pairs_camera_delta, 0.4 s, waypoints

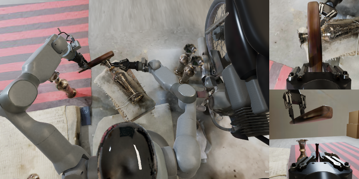R -160 -175 1234, -99 -7 8, 9 -94 34, 8. L -293 -151 1128, 26 21 94, 46 83 -31, 37. Camera 1530, -1 -34 -94

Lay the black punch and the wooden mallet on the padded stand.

R: position x=+36 y=+0 z=+20 rotation rx=-14.7 ry=+20.9 rz=+8.5 grip=-8 | L: position x=+109 y=+98 z=-24 rotation rx=+3.2 ry=-3.1 rz=-0.5 grip=-37
